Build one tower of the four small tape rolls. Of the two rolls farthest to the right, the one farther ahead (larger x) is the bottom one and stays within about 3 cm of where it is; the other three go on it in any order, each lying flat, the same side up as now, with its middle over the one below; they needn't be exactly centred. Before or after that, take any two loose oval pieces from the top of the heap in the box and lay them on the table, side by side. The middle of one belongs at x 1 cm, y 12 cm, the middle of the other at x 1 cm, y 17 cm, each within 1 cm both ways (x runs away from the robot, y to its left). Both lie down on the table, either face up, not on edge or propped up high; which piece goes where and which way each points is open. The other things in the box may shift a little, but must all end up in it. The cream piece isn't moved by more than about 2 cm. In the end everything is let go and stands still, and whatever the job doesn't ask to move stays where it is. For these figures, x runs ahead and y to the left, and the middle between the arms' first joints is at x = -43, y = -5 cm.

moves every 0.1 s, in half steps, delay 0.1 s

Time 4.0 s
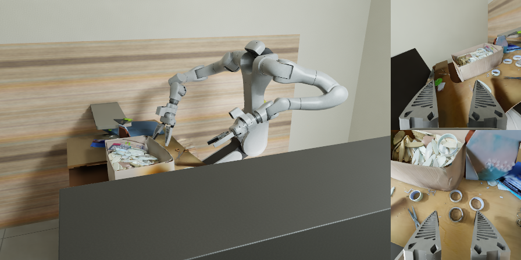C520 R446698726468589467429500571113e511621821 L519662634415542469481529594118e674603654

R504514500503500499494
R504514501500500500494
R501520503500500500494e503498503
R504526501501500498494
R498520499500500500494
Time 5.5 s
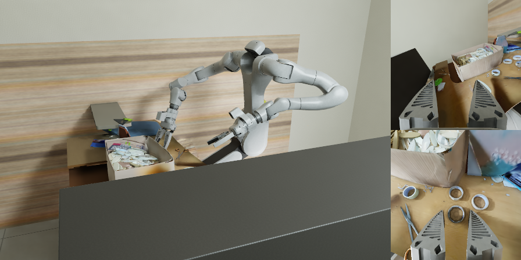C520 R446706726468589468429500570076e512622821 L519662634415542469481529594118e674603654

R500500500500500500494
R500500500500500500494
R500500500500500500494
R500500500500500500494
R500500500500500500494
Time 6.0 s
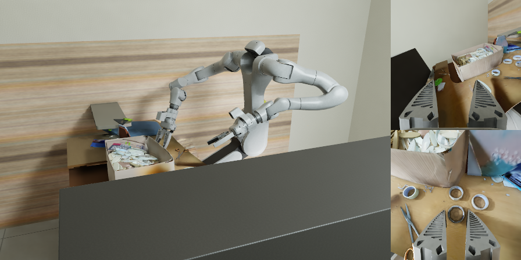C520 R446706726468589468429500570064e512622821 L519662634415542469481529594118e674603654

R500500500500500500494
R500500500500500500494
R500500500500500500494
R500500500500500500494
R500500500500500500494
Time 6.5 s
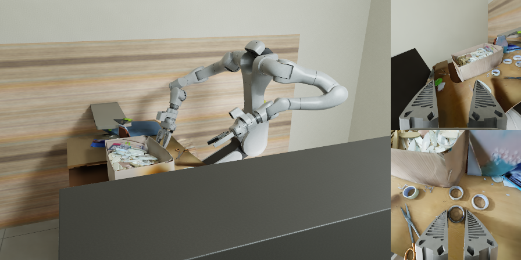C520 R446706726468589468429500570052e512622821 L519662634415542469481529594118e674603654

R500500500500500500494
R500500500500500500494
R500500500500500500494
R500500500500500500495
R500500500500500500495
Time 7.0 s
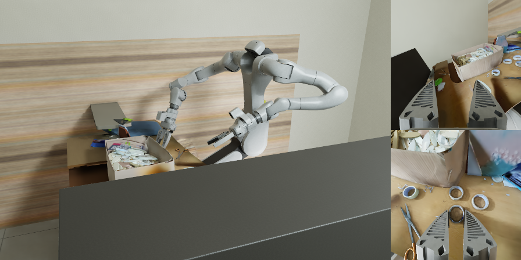C520 R446706726468589468429500570047e512622821 L519662634415542469481529594118e674603654

R500488500500500500507
R500476500
R497466501
R496464500
R496466500
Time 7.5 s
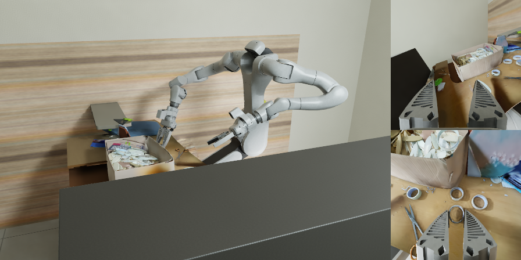C520 R447702726469589468429501570047e511621821 L519662634415542469481529594118e674603654

R496470500
R495470502
R495470502
R496480500
R496490500
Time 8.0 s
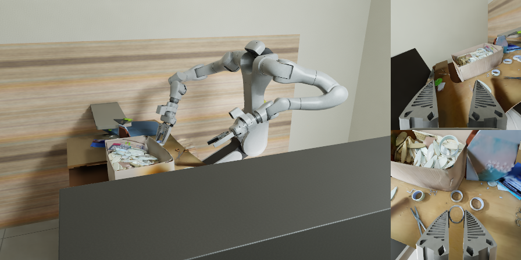C520 R447696726469589468429500570047e510619821 L519662634415542469481529594118e674603654

R497494501
R498496499
R498496499
R498496499
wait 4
R475502505500506500500e491494495
R416508524501520498500e474482484
R368508541498532499500e462472477
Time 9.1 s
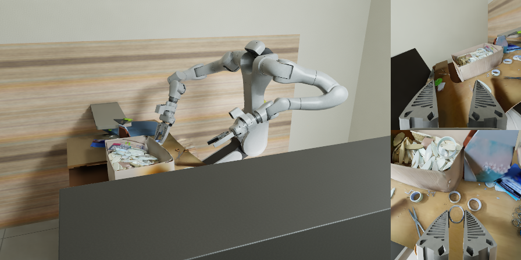C520 R443697728468590470431500573047e509618821 L519662634415542469481529594118e674603654

R370492535496528505500e466472481
R425486517498514506500e481484489
R476492502
hold
R500504500
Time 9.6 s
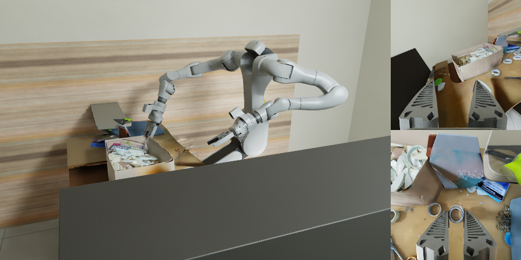C520 R425696733463589474442500581047e503614818 L519662634415542469481529594118e674603654

R499504502
hold
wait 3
R500510500
R500518500
R503516499
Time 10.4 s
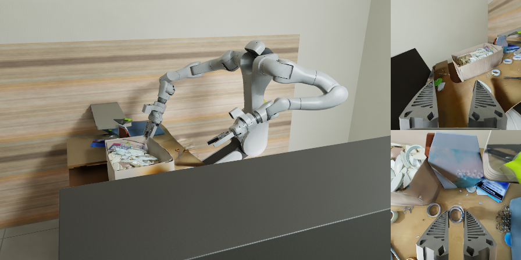C520 R424697733462589474442500582047e504614818 L519662634415542469481529594118e674603654

R506516500
R504516500
R504516500
R504514500
R504510500
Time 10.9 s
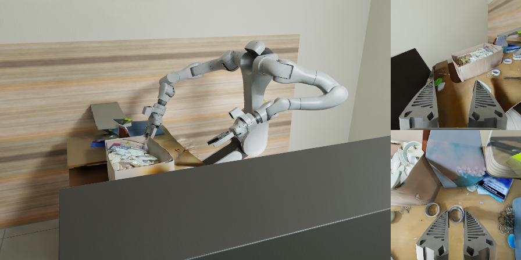C520 R424700733462589474442500582047e504615818 L519662634415542469481529594118e674603654

R504506500
R504504500501500498519
R504504500501500498519
R504504500500498500512
R504502501
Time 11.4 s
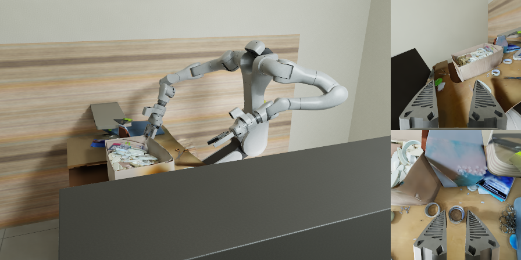C520 R424701733463589474442500582064e504616817 L519662634415542469481529594118e674603654

R504502501
hold
hold
R500488500
R500476500
R497474501
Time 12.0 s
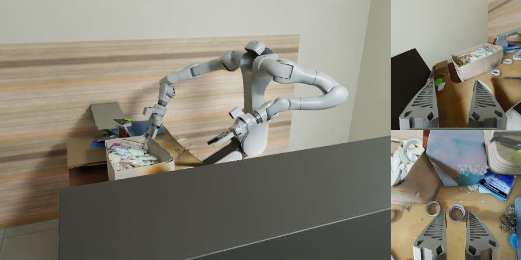C520 R425701733463589474442500581065e504615818 L519662634415542469481529594118e674603654

R492468499
R494464500
R492470499
R494482500
R494488498
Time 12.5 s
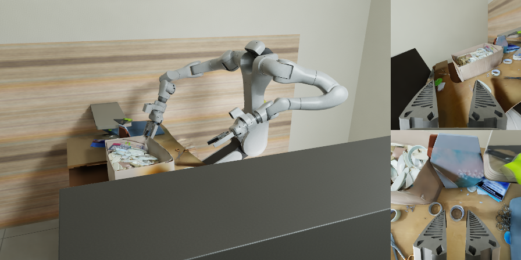C520 R425696733463589474442500581065e503613818 L519662634415542469481529594118e674603654

R494490498
R494492498
R494492500
R494492500
R496494499
R498496499
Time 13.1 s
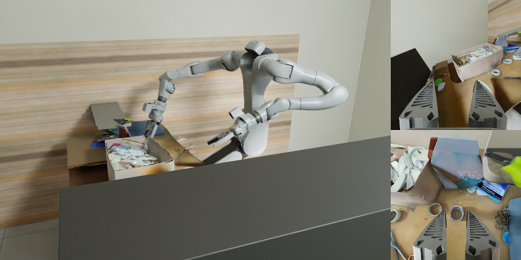C520 R425695733463589474442500581065e503613818 L519662634415542469481529594118e674603654

hold
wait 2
R515502452498486499500e485500482
R550504376498456499500e461494449
R562502361500448500500e455488438
R528486419499472502500e472490462
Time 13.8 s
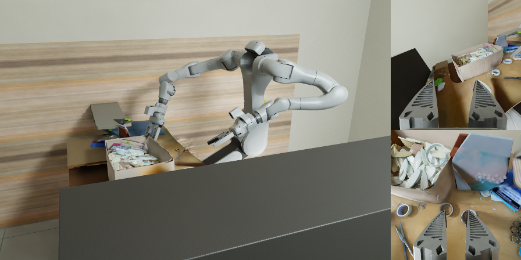C520 R432696720469589467428501570065e500613814 L519662634415542469481529594118e674603654

R501488475499494502500
hold
hold
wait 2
R500514500
R500524500
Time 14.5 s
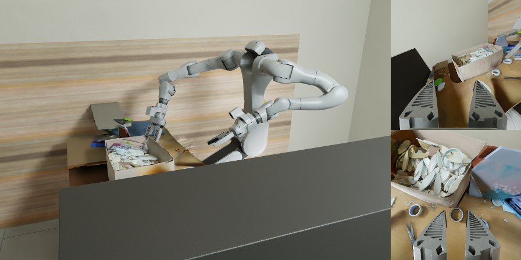C520 R433695713471589465423500564065e497612810 L519662634415542469481529594118e674603654

R504532500
R504534500
R504524500
R505524498
R503530497
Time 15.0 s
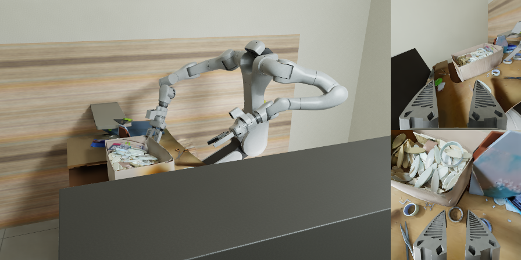C520 R433700713471589465423500564065e498614809 L519662634415542469481529594118e674603654

R505524498
R505522498
R503526499
R504520500
R505510498
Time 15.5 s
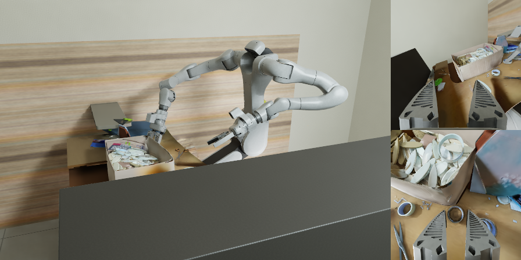C520 R433705713471589465423500564065e499615809 L519662634415542469481529594118e674603654

R503506497500500500495
R503504497500500500495
R503504499500500500494
R502506501500500500494
R503504499500500500494
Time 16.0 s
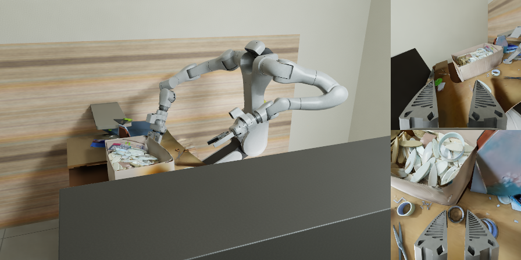C520 R433705713471589465423500564057e499616809 L519662634415542469481529594118e674603654

R500502500500500500494
R500500500500500500494
R500500500500500500494
R500500500500500500494
R500500500500500500494
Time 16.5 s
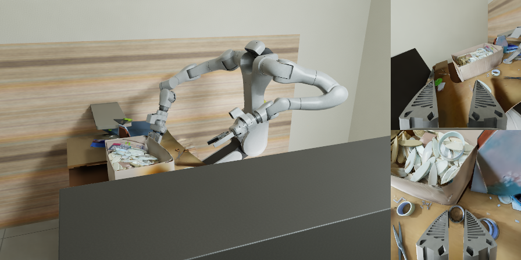C520 R433706713471589465423500564047e499616809 L519662634415542469481529594118e674603654

R500500500500500500494
R500500500500500500495
R500500500500500500495
R500488500500500500507
R500476500
R498474499
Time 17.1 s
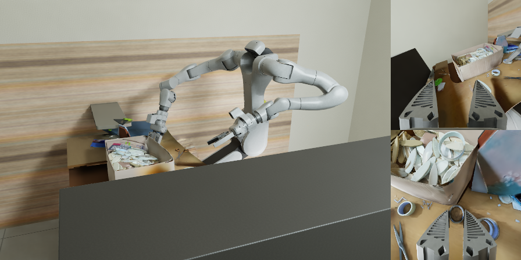C520 R434705713471589465423500564045e499616809 L519662634415542469481529594118e674603654

R494468500
R496466500
R496462500
R496462500
R496468500
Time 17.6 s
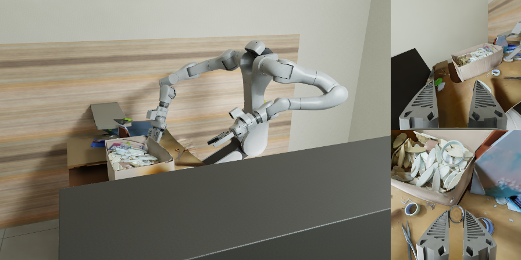C520 R434699713471589465423500564045e498613809 L519662634415542469481529594118e674603654

R495468502
R496464500
R494472500
R496484500
R497490501
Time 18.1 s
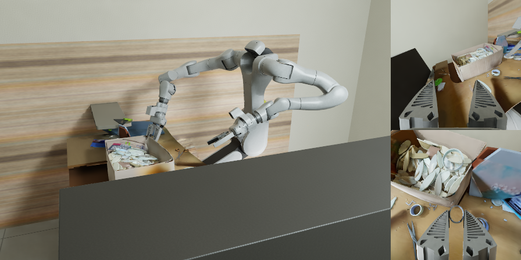C520 R434694713471589465423500564045e497611810 L519662634415542469481529594118e674603654

R497492501
R497492501
R497492501
R498494499
hold
hold
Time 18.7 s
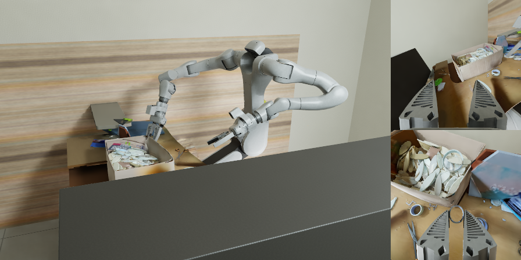C520 R434693713471589465423500564045e497611810 L519662634415542469481529594118e674603654

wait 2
R477500538500514500500e510496519
R442500615500544500500e529490553
R434502644500552500500e538488565
R464508591502530501500e526494539
R493508530500508500500
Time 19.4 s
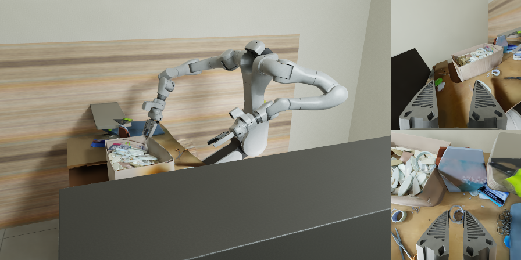C520 R424692731463589473440500580045e500609817 L519662634415542469481529594118e674603654

R502504501
R500504500
hold
hold
hold
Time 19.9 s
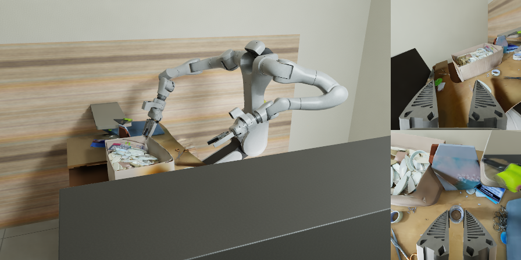C520 R424692733463589474442500581045e502609819 L519662634415542469481529594118e674603654

hold
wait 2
R500510500
R500520500
R504522501
R506520500
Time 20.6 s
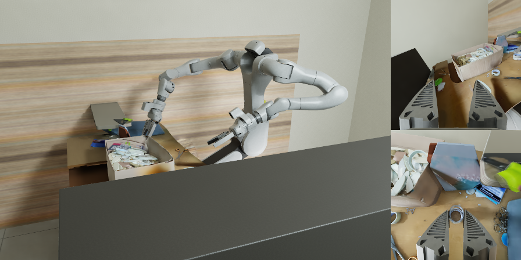C520 R423694733462589473442500582045e502610819 L519662634415542469481529594118e674603654

R504516500
R504514500
R504510500
R504508500
R504506500501500498521
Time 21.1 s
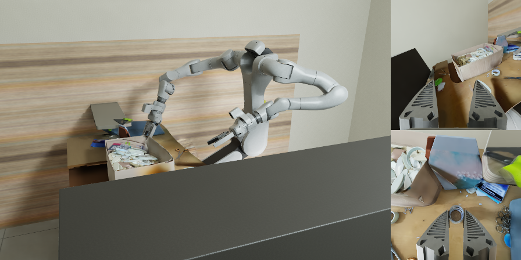C520 R423696733462589473442500582045e502611819 L519662634415542469481529594118e674603654

R504506501501500498521
R502502501500500500513
hold
hold
hold
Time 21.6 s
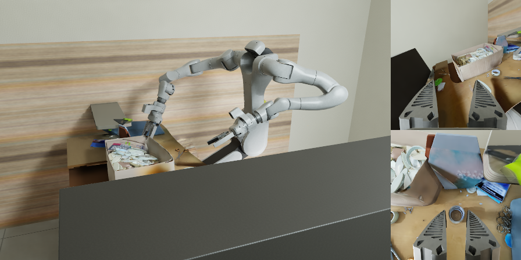C520 R424697733463589473442500582065e502611819 L519662634415542469481529594118e674603654

hold
R502488501
R502476501
R497472501
R503472503
R512474507
R518474509
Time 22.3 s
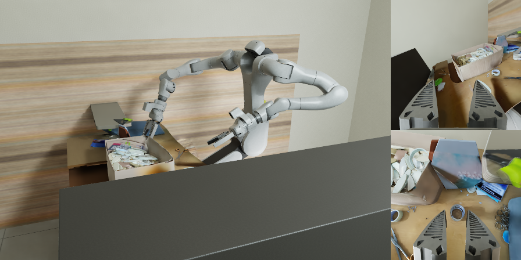C520 R426693733463589473442501582065e503609820 L519662634415542469481529594118e674603654

R518476509
R512480507
R506488507500500500495
R503492503500500500495
R504492501
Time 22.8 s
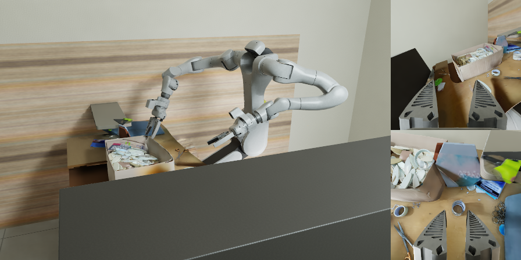C520 R430690735464589474442500581062e504607823 L519662634415542469481529594118e674603654

R504492501
R501492503
R501492503
R501492503
R502494501
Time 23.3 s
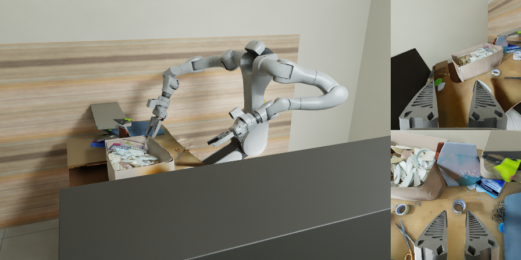C520 R431689736464589474442500581060e505606824 L519662634415542469481529594118e674603654

R502494501
R502492501
R502492501
R500492500
R498494499
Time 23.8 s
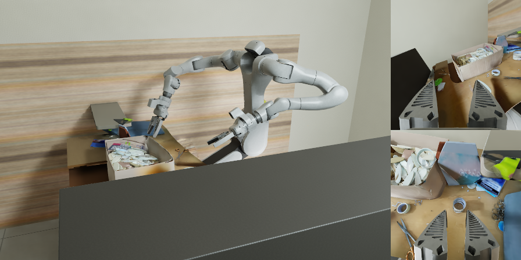C520 R433689736464589474442500581060e506606825 L519662634415542469481529594118e674603654

R496494500
R496494500
R496494499
hold
hold
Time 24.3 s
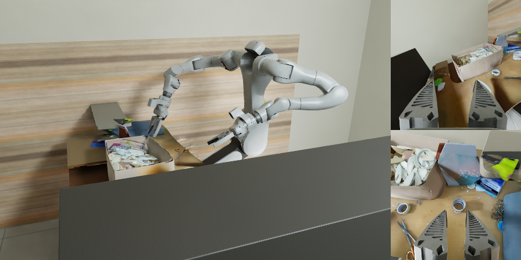C520 R433688736463589474442500581060e505606825 L519662634415542469481529594118e674603654

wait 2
R505504481500496500500e494504493
R521514431496482500500e482510474
R543524371492464499500e465514451
R569524330492450499500e451512431
R588520315495440502500e442502415
R601520331499434504500e442492408
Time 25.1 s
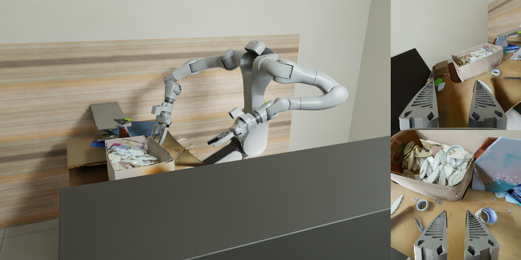C520 R444695710473588461422504563060e499608815 L519662634415542469481529594118e674603654

R594516366502438505500e451484414
R578514410507450505500e461480428
R548508452507468505500e475484452
R515500482503486503500e489490479
hold
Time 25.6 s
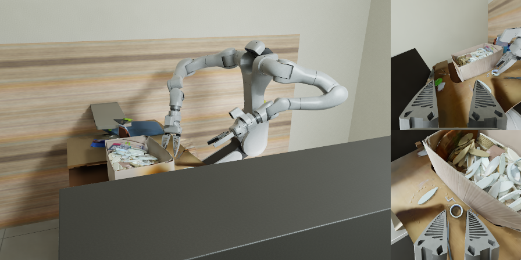C520 R464699685489589455404501527060e490606799 L519662634415542469481529594118e674603654

R498502506
R498504506
R498504506
R499502504
hold
hold
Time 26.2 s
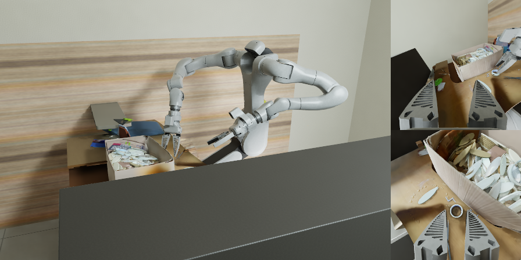C520 R464700685489589456403500526060e489606799 L519662634415542469481529594118e674603654

hold
R497506490
R494510481
R497518484
R502526490
R505528493
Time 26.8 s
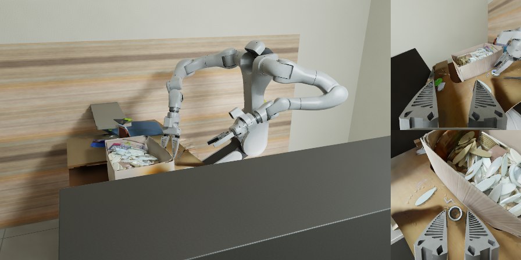C520 R462702684488589456403500525060e489606796 L519662634415542469481529594118e674603654

R506526496
R505514498
R503506497
R502502494500500500495
R502500494500500500495
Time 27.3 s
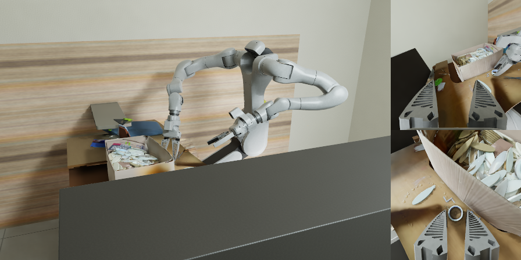C520 R463706683488589456403500525059e489608796 L519662634415542469481529594118e674603654

R503500497500500500494
R502502501500500500494
R502502501498500499494
R503500499498500499494
R501500498500500500494
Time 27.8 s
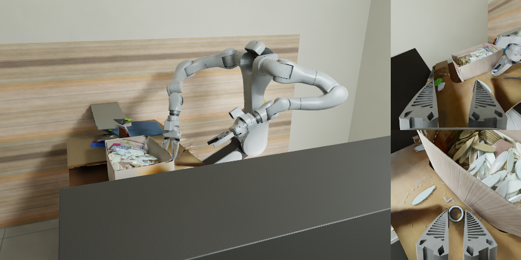C520 R463706683488589456403500525047e489608795 L519662634415542469481529594118e674603654

R501500498500500500494
R500500500500500500494
R499500502500500500494
R500500500500500500494
R500500500500500500495
